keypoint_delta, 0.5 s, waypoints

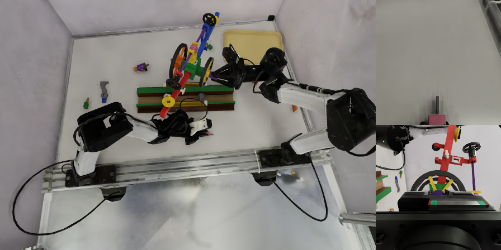R 83 604 407, -100 -2 -9, 2 -100 0, 21. L 64 865 289, 85 53 7, 9 -2 -100, 12. Camera 885, -1 93 36, 100 2 0

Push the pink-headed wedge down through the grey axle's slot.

R500500500500479500500521500 L350448494494503546480521511
